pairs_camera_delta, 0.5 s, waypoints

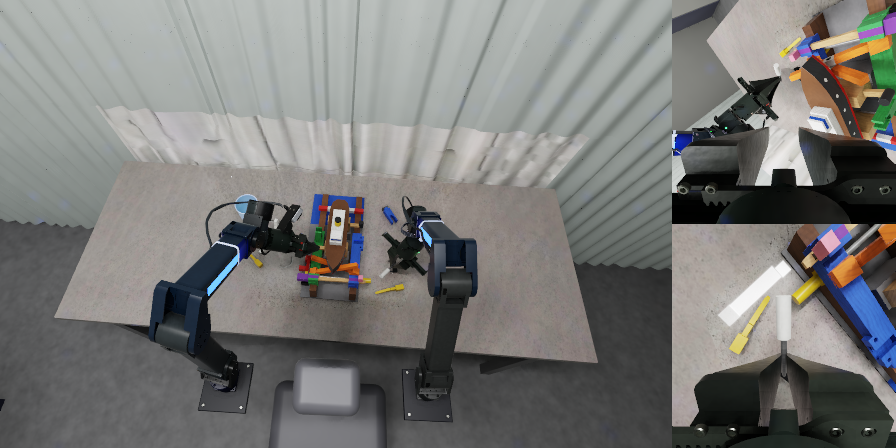R 181 131 1147, -30 54 78, -67 -70 23, 5. L -63 64 989, 79 18 58, -57 -13 81, 30. Camera 1173, 0 -47 -88

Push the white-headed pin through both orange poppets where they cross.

R: position x=-89 y=-2 z=-88 rotation rx=-18.9 ry=-2.0 rz=+35.2 grip=-5 | L: position x=+0 y=+0 z=+0 rotation rx=+0.1 ry=+0.1 rz=+0.0 grip=+1
